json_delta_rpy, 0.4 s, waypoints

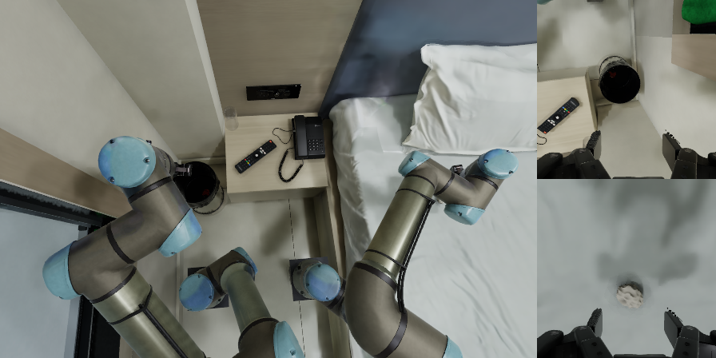R 259 -683 664, 0 -29 -96, 100 0 0, 66. L 323 220 890, 30 13 -95, 9 98 16, 65. Camera 74 0 1568, 29 -6 -96, -8 -100 3

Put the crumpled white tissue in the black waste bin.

{"right": {"position": {"x": -0.4, "y": -21.8, "z": -85.4}, "rotation": {"roll": 10.4, "pitch": -0.1, "yaw": 0.0}}, "left": {"position": {"x": -0.1, "y": -0.2, "z": 0.1}, "rotation": {"roll": 0.0, "pitch": -0.1, "yaw": 0.0}}}
